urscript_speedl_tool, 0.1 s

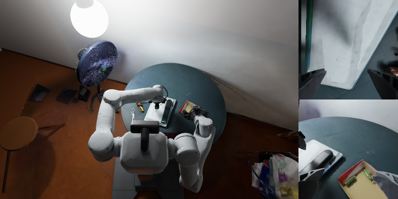R 315 1129 542, -18 58 80, 97 -3 24, 79. L 82 1233 649, 2 97 25, -100 2 1, 67. Camera 1305, 2 88 48, 100 -2 0

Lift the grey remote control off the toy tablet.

speedl(in_tool([0.000, 0.000, 0.000, 0.00, 0.00, 0.00]), a=5) # right
rq_move(0) # right
speedl(in_tool([0.060, -0.262, -0.022, 0.17, 0.01, 0.72]), a=5) # left
rq_move(36) # left
